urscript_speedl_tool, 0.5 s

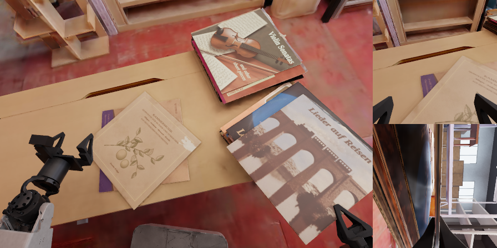R 329 632 10, -38 4 93, -1 -100 4, 4. L -382 552 206, 10 36 93, 99 1 -11, 89. Camera 725, -10 92 39, 99 10 0

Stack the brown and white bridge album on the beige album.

speedl(in_tool([0.101, 0.032, 0.065, 0.00, 0.06, 0.01]), a=5) # right
rq_move(255) # right
speedl(in_tool([0.000, 0.000, 0.000, 0.00, 0.00, 0.00]), a=5) # left
rq_move(2) # left
